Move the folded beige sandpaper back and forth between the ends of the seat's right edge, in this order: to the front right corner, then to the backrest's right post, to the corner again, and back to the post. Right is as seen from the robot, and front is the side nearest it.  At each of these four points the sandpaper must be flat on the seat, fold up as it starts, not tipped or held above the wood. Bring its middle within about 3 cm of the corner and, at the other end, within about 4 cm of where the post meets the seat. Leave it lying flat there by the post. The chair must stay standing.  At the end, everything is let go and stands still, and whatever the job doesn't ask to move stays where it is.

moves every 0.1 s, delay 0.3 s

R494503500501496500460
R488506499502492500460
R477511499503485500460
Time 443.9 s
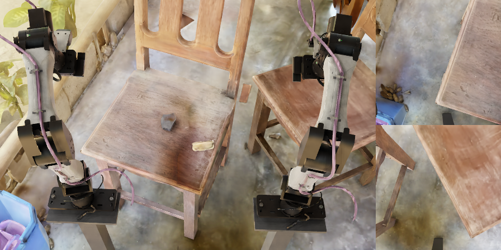C554 R588721456499589546600503497090 L412722462502588548600500497090

R468511499507479500481
R463511500509475501490
R462511502510474501500
R462512504511473502500
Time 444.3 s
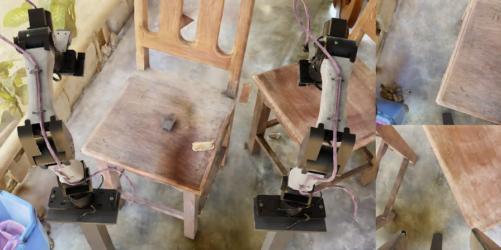C554 R583727455494590544600503507032 L412722462502588548600500497090

R462513505511473502500
R462513505511472503500
R462512505512472504500
R462513505512472505500
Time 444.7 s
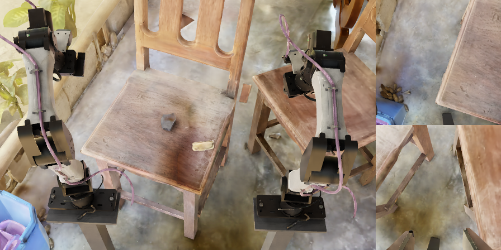C554 R572735453482588544595503531032 L412722462502588548600500497090

R462514504511472505500
R462514504511472505500
R462514504511471506500
R463516503510471507500
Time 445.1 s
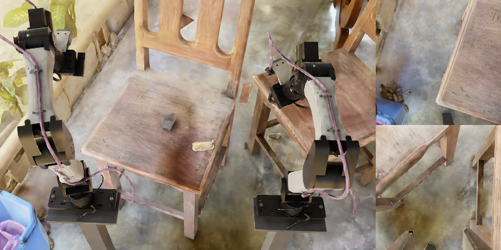C554 R563742453470586542585504552032 L412722462502588547600500497090

R463517503510471507500
R462519503509471507500
R462519502509471508500
R463520502508471508500
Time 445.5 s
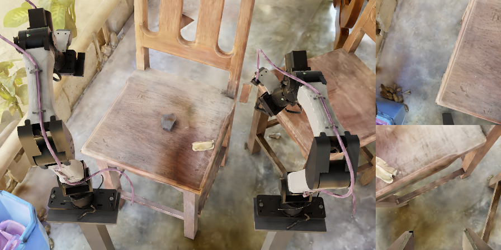C554 R552752453455582535567504575032 L412722462502588547600500497090

R464520501508471509500
R464520500507471509500
R465521499507471510500
R465522498507471510500
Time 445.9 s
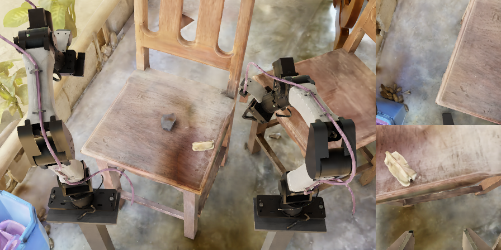C554 R542761452444579524544504589032 L412722462502588547600500497090

R466523497506471510500
R467523496505472511500
R470521496505473511500
R477510498505479510500
